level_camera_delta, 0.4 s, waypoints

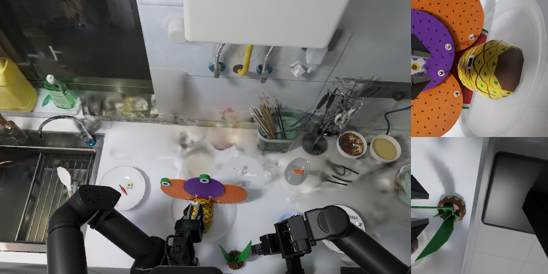R 188 1128 170, -42 90 -6, -89 -43 -15, 24. L -9 1138 305, 19 49 85, -96 26 6, 22. Camera 1252, 2 89 45, 100 -2 0

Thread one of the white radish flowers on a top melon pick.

R500500500500500500499 L499526504501500500478
